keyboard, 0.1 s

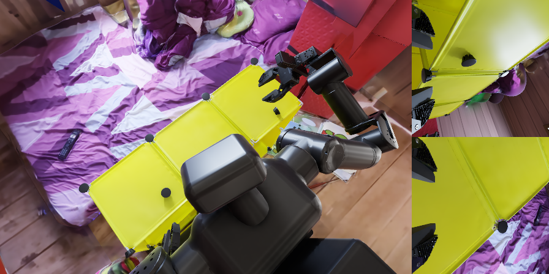R 236 857 567, -61 79 -6, -14 -3 99, 61. L -122 902 29, -1 37 93, 40 -85 34, 55. Camera 963, 0 92 39, 100 0 0

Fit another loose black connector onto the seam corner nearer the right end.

R> d20 f11 s5 k1 q4 l4 x5
